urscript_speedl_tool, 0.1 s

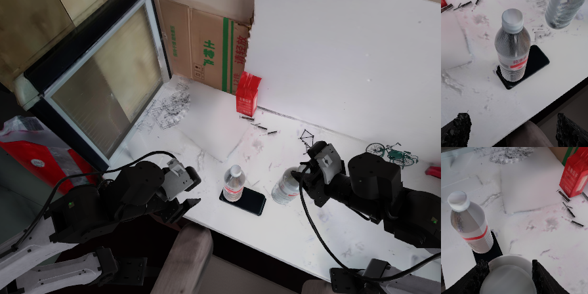R 202 543 230, -53 58 61, 75 -1 66, 34. L -74 569 186, 61 69 39, 53 0 -85, 65. Camera 871, 1 88 48, 100 -1 0

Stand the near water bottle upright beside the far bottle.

speedl(in_tool([0.004, -0.048, 0.072, 0.10, -0.04, -0.11]), a=5) # right
rq_move(255) # right
speedl(in_tool([0.000, 0.000, 0.000, 0.00, 0.00, 0.00]), a=5) # left
rq_move(76) # left
